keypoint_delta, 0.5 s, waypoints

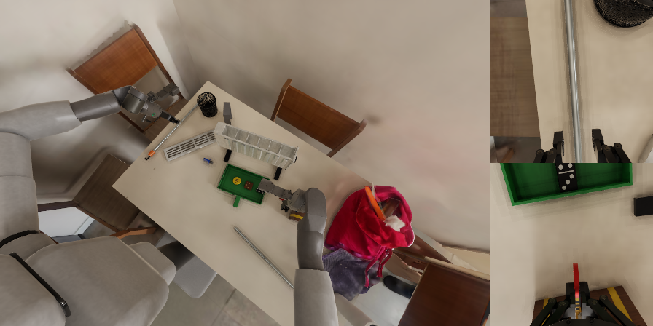R 169 803 55, -4 99 10, 45 -7 89, 5. L -340 809 445, 19 95 25, 80 0 -59, 30. Camera 871, 0 96 27, 100 0 0

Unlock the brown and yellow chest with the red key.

R504505513514501480507504473 L500500500497500502504500497
